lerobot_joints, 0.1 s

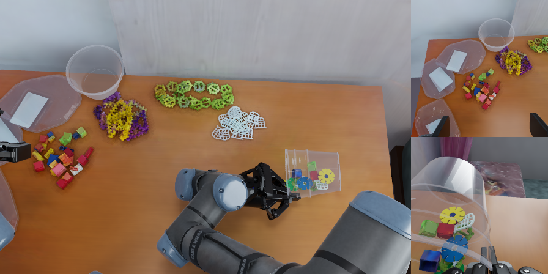R joints -36 -106 -120 -99 54 155, 395 -258 95, 8 -88 -47, -99 -10 3, 5. L joints -43 -52 -110 -86 69 43, 373 367 434, 50 1 -87, 0 -100 -1, 87. Camera 12 -45 1354, 39 2 -92, 4 -100 0
{"right_j1.pos": -36.4, "right_j2.pos": -106.3, "right_j3.pos": -119.5, "right_j4.pos": -98.9, "right_j5.pos": 54.2, "right_j6.pos": 155.5, "right_grip.pos": 5, "left_j1.pos": -43.4, "left_j2.pos": -52.4, "left_j3.pos": -109.8, "left_j4.pos": -86.1, "left_j5.pos": 69.2, "left_j6.pos": 42.6, "left_grip.pos": 100}

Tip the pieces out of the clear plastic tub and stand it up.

{"right_j1.pos": -29.5, "right_j2.pos": -113.9, "right_j3.pos": -108.0, "right_j4.pos": -106.3, "right_j5.pos": 59.5, "right_j6.pos": 160.8, "right_grip.pos": 0, "left_j1.pos": -43.4, "left_j2.pos": -52.4, "left_j3.pos": -109.8, "left_j4.pos": -86.1, "left_j5.pos": 69.2, "left_j6.pos": 42.6, "left_grip.pos": 100}
